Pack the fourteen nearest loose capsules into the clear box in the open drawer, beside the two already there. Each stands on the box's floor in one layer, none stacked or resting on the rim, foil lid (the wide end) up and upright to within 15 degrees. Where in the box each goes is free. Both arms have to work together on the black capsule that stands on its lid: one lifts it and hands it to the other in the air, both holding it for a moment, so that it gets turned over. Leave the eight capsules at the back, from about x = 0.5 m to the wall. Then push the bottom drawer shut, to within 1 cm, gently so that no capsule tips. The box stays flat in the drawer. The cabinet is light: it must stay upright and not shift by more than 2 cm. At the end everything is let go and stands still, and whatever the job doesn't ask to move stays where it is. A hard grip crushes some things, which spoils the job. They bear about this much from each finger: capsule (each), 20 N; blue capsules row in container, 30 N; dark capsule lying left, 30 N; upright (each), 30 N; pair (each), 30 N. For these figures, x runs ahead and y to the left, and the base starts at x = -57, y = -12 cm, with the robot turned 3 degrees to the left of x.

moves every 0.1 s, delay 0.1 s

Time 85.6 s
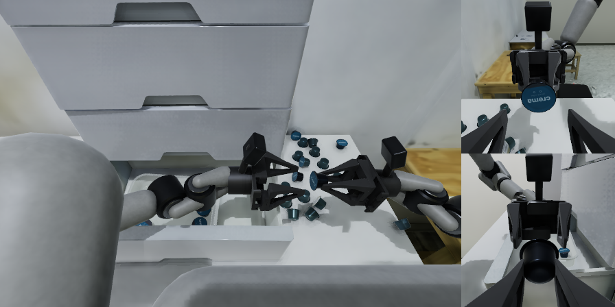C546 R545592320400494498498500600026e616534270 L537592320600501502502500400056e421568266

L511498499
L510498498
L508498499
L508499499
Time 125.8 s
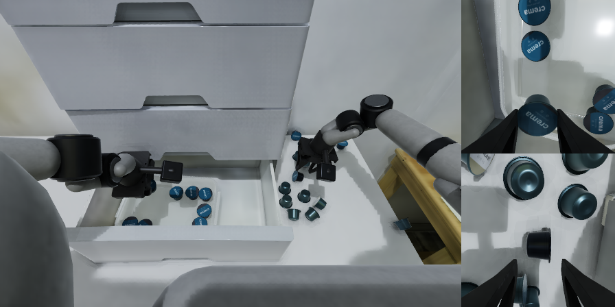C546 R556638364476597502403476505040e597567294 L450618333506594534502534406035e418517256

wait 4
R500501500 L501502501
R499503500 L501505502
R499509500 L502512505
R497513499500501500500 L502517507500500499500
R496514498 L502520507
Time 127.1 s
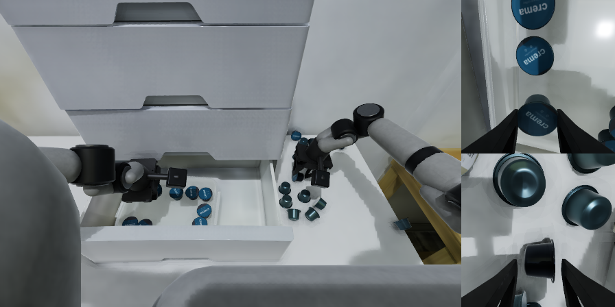C546 R554645364474597502404474507040e594571294 L451629338508594534502534406035e419524263

R502501501 L502508503
R503498502 L502504501
R502498501501500499495 L501503502
R501498501501500499495 L500505503
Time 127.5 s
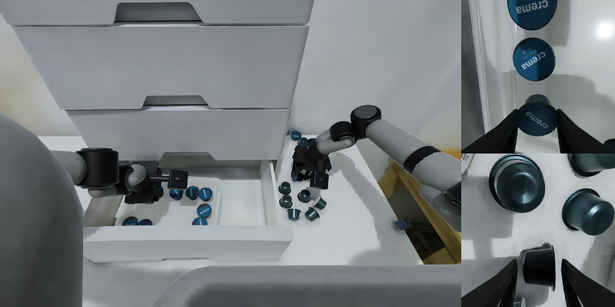C546 R554646364475597502403475507039e594570294 L451632338508594534502534406035e419526265

R501498501500500499495 L501506503
R502498501500500499495 L502504502
R501499500500500499495 L502502502
R501499499500500499495 L501500501500500500514
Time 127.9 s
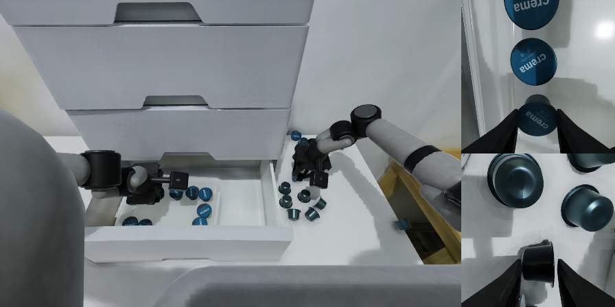C546 R554645364475597502403475507031e594570294 L451634339508594534502533406035e419528266

R501500499500500499495 L500500501
R501500500500500499495
R500499501500500500495e501493502 L500499500500500500495
R500499500500500500495e501493502
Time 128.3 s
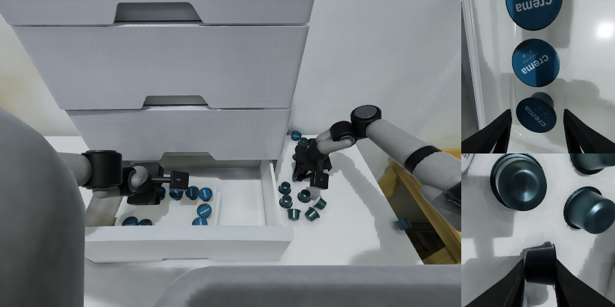C546 R554646364476597502403476506025e594570294 L451635339508594534502534406046e419528267

R501498501501500500495
R502499501500501500495
R499499500500500500508
hold
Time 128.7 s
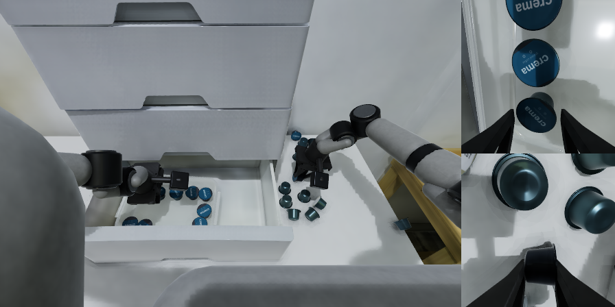C546 R555646364476597502403476507025e594569294 L451635339508594534502534406043e419528267

hold
hold
hold
hold
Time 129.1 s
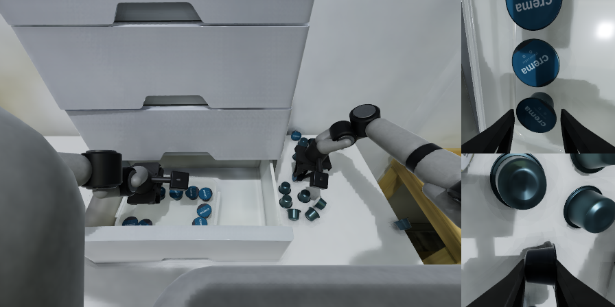C546 R554646364476597503403476507025e594569294 L451635339508594534502534406043e419528266

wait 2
R501496500500500501500 L500495498
R501492500500499502500 L500492497500500499500
R502482498500499505500 L500484491499501496500
R503473497499499507500 L499477488498501495500
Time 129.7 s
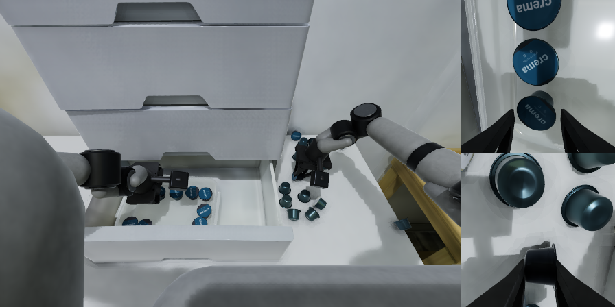C546 R554644364474597502404474507025e595568294 L451633339509594534502534406043e419526265

R503465491500498508500 L498468483496500494500
R501460486500497510500 L499462480496501493500
R499461474499497510500 L500459479496501492500
R498463467499498509500e532471475 L499460479496500492500
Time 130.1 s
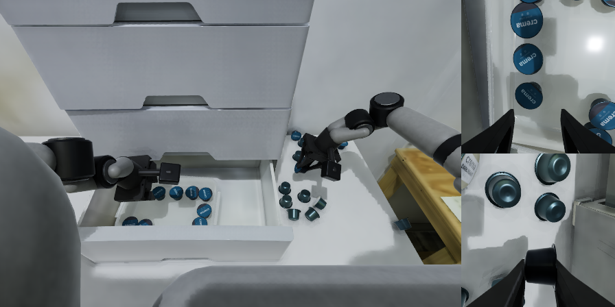C546 R553628358459591500409459503025e604560289 L452619331521594528503528404043e418517253

R495464462500498509500 L510463482497501493500
R496465460500498509500 L519467484497501493500
R496471463499499509500 L527475489497501494505
R497481466497499508500 L527482493498501496505
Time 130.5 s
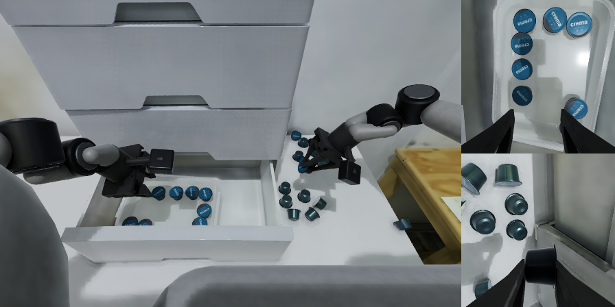C546 R549612343446584499416446500025e615550279 L459606325530592524505524403045e419511244

R497482469498498508500 L528485495498501497500
R498488481499499505500 L519490496498501497500
R498488481499499505500 L523490498499501497500
R495481478499499509500 L530488498499500497500
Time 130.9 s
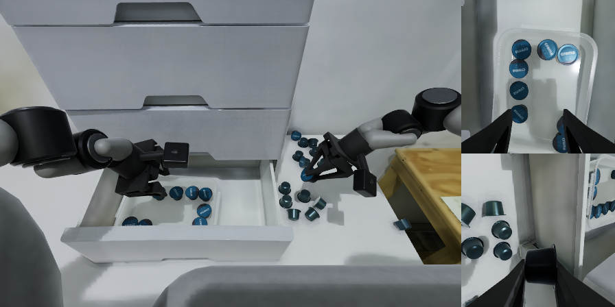C546 R547607334438579496421438500025e620544272 L466603323533592521506521402047e419510244

R494477472499498510500 L540485498499502496500
R497482478499499508500 L539485499499502496506
R498486481499499506500 L537486499499501496506
R498487483500499506500 L538486498499502496500
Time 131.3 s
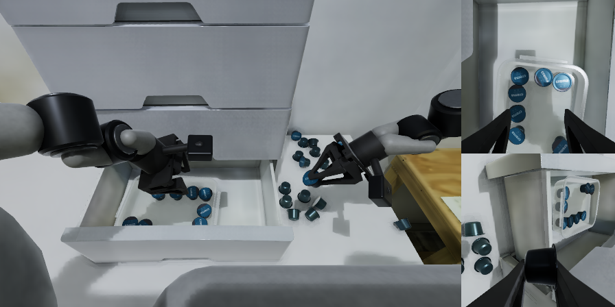C546 R544599324428569493431428499025e622538267 L481598323539590519507518402052e419511249

R499490488500499504500 L538486497498502495500
R501495492 L538486497498502494500
R499495494500499501500 L537486497498502493500
R499497496 L537487496497502493500e508496519
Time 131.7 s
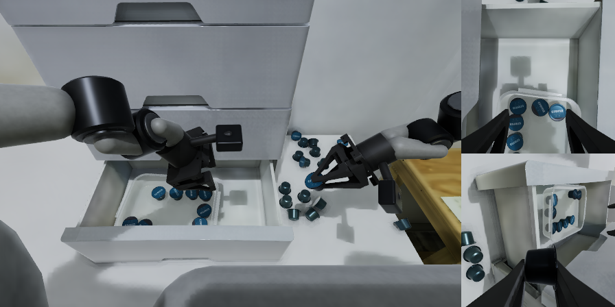C546 R544596320425566492434425499025e623535264 L494594322545588516506515401052e420511255

L537487496496502492500e510495520
L535487499497502493500
L535486502498502492500
L536487499497502491500
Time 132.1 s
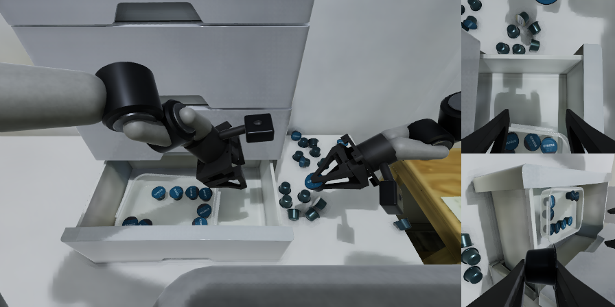C546 R544595320425566492434425498025e623534264 L511588321557582510504509400052e423512264

L534489498496501492500
L535491497495501492500
L534492499496502492500
L527496499497501494500e511503519
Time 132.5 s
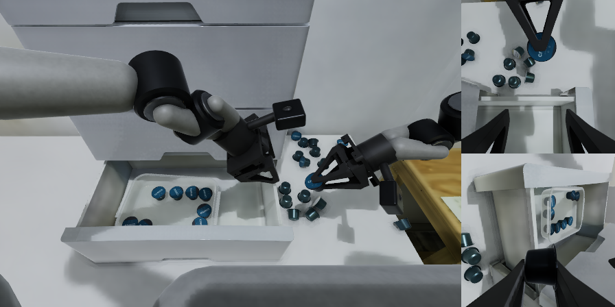C546 R544595320425566492434425498025e623534264 L525585320566575504503503400052e426514272

L523499499498501496500e511502516
L519501499499501498500
L517501500499500498500
L513501500499500498500
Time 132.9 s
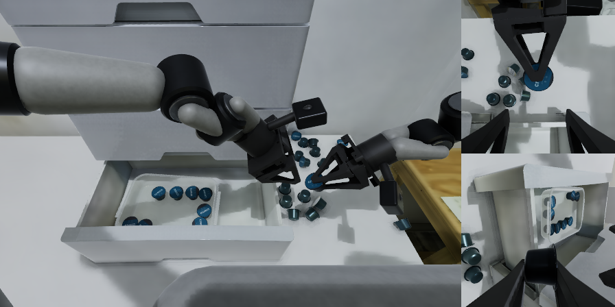C546 R544595320425566492434425498025e623534264 L533585319569572502502501400052e429517278

L509503501
L506504502
L506504502
L506505501
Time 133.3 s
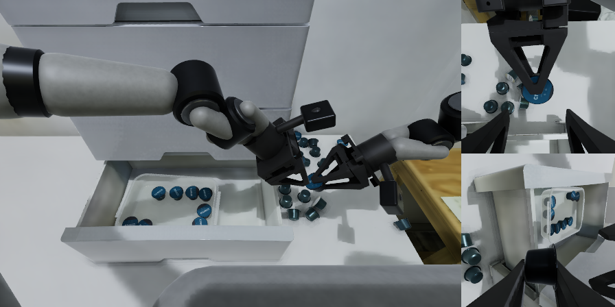C546 R544595320425566492434425498025e623534264 L536586319570571501501500400052e430518281

L504504501
L502503501
L502504502
L501503501
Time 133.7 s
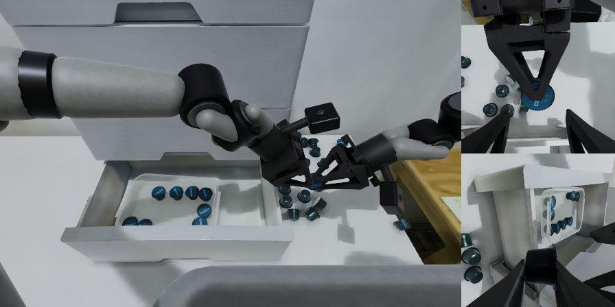C546 R544595320425566492434425498025e623534264 L538587320571571501501501400052e432520283

Le503496501
hold
L500499502
L501498502
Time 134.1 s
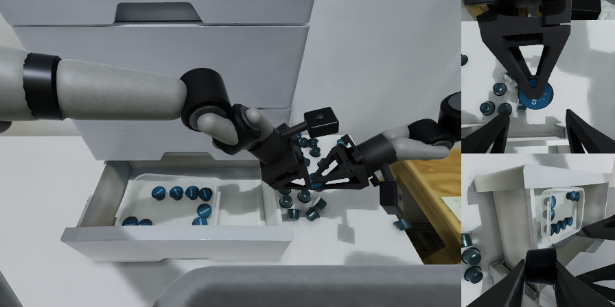C546 R544595320425566492434425498025e623534264 L538589319570572501501499400052e432520283

L501498502
L501498502
L500498501
hold
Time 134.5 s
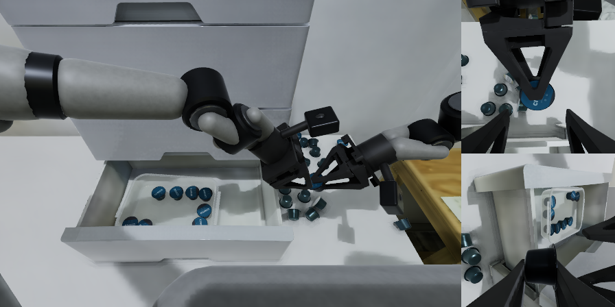C546 R544595320425566492434425498025e623534264 L538588319570571501502500400052e432520284

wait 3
L502500500499498499500
L504502500497497499500
L507506499496497500500
L508508500496496500500
L507506499497497500500
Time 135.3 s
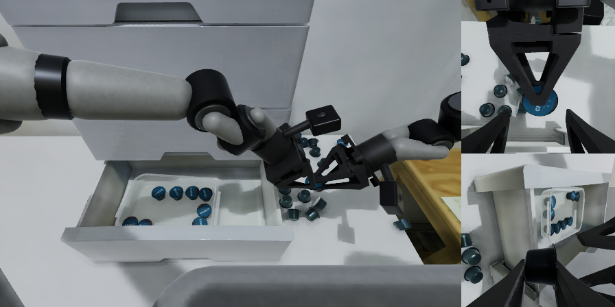C546 R544595320425566492434425498025e623534264 L540590320571571502507496400052e434521285

L505505499
L505505499498499501500
L505506499
L505504499498499500500
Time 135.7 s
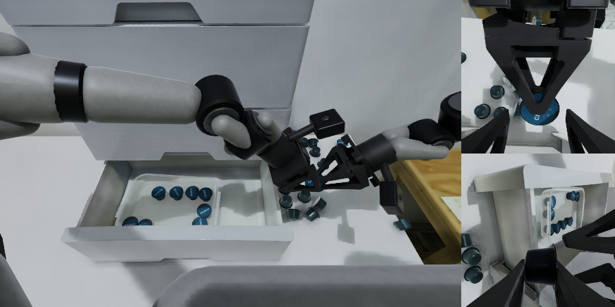C546 R544595320425566492434425498025e623534264 L542592320571571502509494401052e435523288

L503504500
L502504500
L502503499500500500495
L501502499500500501495
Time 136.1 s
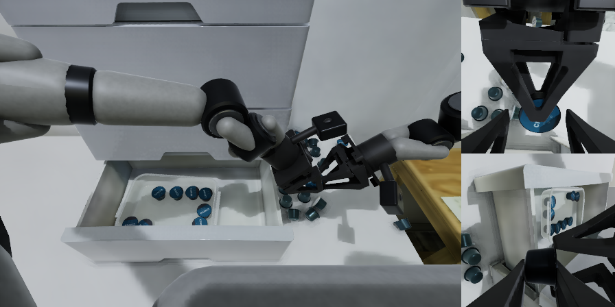C546 R544595320425566492434425498025e623534264 L544593320571570502510493401051e436524289

L500501499500500501495
L500501499500500501495
L500501499500500500495
L500501498499500500495
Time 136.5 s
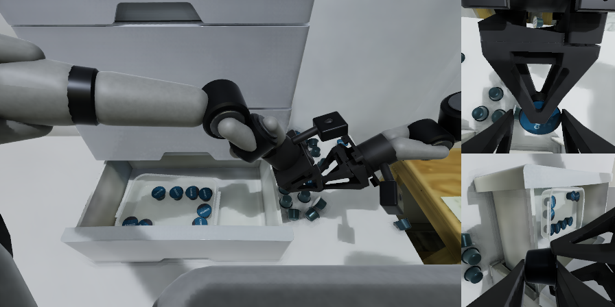C546 R544595320425566492434425498025e623534264 L544593320571571503510494401043e436525289

L500501499499500500495
L500501499500500500495
L500500500500500500495
R499498500 L499499500500500500495
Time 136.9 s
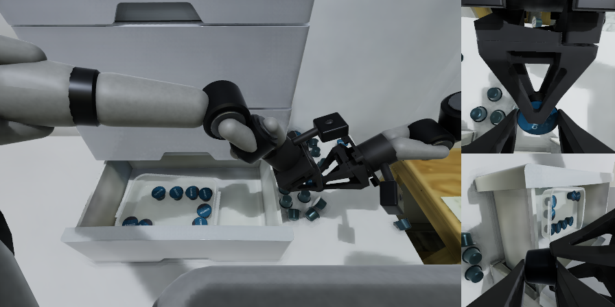C546 R544596320425566492434425498025e623534264 L544593320571571502510493401037e436525289

L499499500500500500495
L500499500500500500495
L500499500500500500495
L500499500500500500508
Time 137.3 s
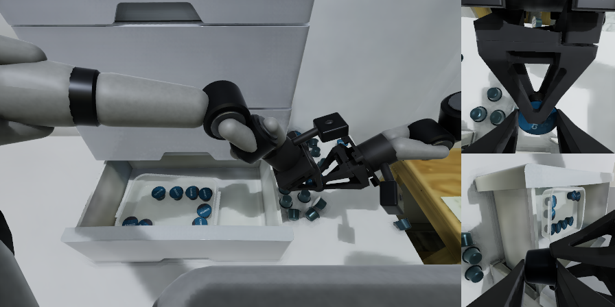C546 R544596320425566492434425498025e623534264 L544593320571571502510493401034e436525289

R500499500500500501514
R500499500500500501514
R500499500500501500509
hold
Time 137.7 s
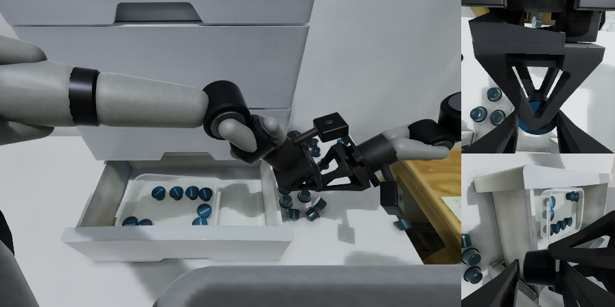C546 R544595320425565491434425498037e623534264 L544593320571571502510493401034e436525289

hold
hold
R504497501
R506494501500502498500
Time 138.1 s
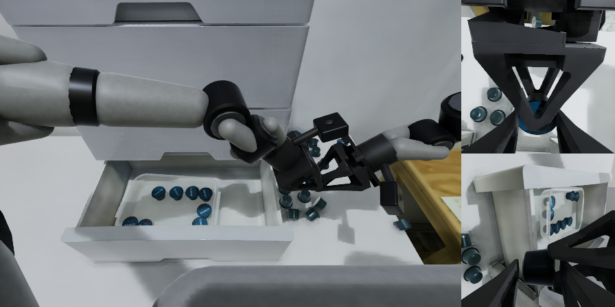C546 R544595320425566492434425498037e623533263 L544593320571571502510493401034e436525289

R512489502499504496500
R517485503499505495500
R517489504499508491500 L496498500500500501500
R515495504498510489500 L493496500501500502500
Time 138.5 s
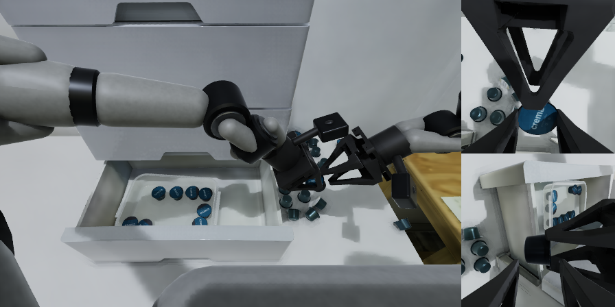C546 R549591321428569496431428503037e623528261 L544593320571571502510493401034e436524289

R505504505498511488500 L481496501502500504500
R498514507498513487500 L472496501503500506500
R495519505497511489505 L465498501504500508500
R500520506497510490505 L464499502504501508500
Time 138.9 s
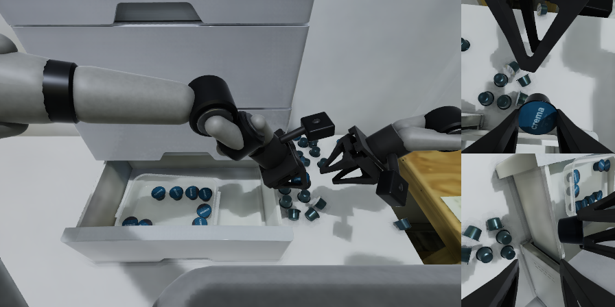C546 R550595323441580505421441518038e623522259 L535593321566575505512497401034e433521284

R500520507498509492500 L466499501503501507500
R502521505498508493500 L466500501504500506500
R508524506498508492500 L465501501504500506500
R512525508497508491500 L463502501503500507500
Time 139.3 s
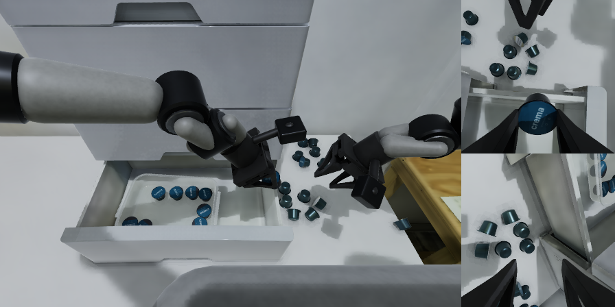C546 R552603327452587511418451530041e623525260 L521595322557581509511503401034e429515276

R507516505498505495500 L477498501502500504500
R510518506498505495500 L478499500503500504500
R519525510498507493500 L473501500503501505500
R522530512498509492500e498510507 L465502501503500506500
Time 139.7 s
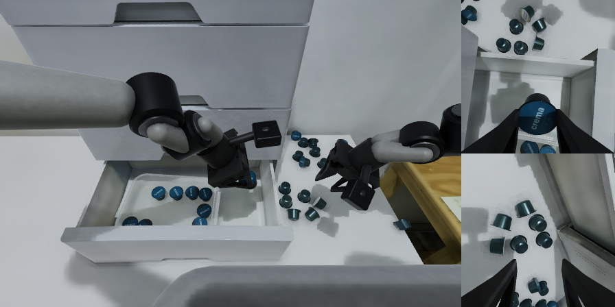C546 R556611331461591513417459538041e623528261 L509597322551585512512507401034e426512268

R514520506498506494500e497504506 L477499502503500504500
R510513510500504495500 L477499502503500504500
R513513516501505494500 L472501501503501505500
R518524512498507493500 L463502502503500507500
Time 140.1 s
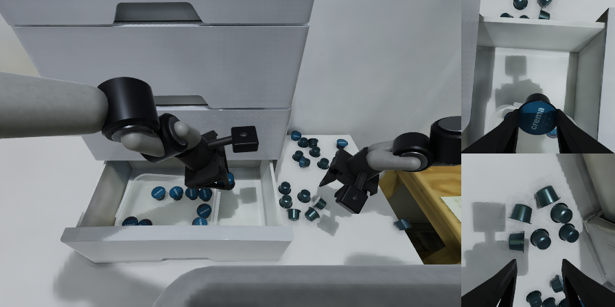C546 R563621334471595514418468548041e622533263 L495598323543589516511512401034e424509261

R511518506498505495500 L476499502502500504500
R505515505500503497500 L476499503503500504500
R505518506500502497500 L469501503504500506500
R506523506499503496500 L461503504504499507500
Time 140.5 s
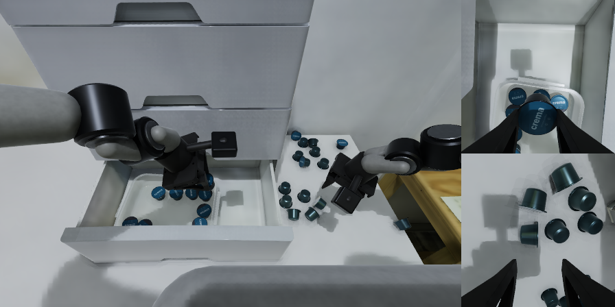C546 R566629337477596515419473553041e622538265 L484600323536591519509517402034e423508254

R504515504499502497500 L475500504503499505500
R500509503 L476500503503500505500
R501510503 L470501502503501506500
R501513503 L461503503503499507500
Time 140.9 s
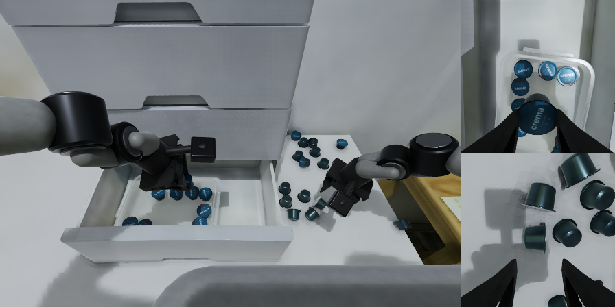C546 R567634338480597514420475554041e621542267 L473601324529593523507522403034e422507249

R499508502 L474500503503499505500
R499504503 L477500502503500505500
R500502503 L471501503503501506500
R500504502 L461503503503499507500
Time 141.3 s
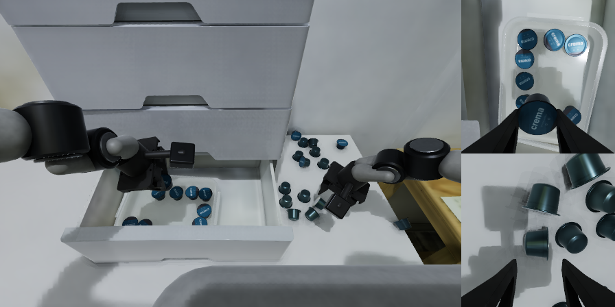C546 R567637339480597514420475554041e621545268 L461603325520594527505526404034e422507244

R500503501 L474501502503499505500
L477503503503500504500
R501500502 L472506506504500506500
R501500502 L468508506503499506500
